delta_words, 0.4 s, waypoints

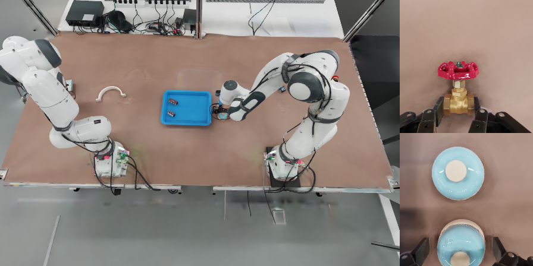R 169 1160 584, 0 100 -1, 100 0 -1, 84. L -868 1157 639, -15 95 -27, -88 0 47, 39. Camera 1170, 1 93 37, 100 -1 0

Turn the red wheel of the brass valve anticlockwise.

R left 2 up 51 away 3 cw 2 tipleft 1 L up 36 close 39
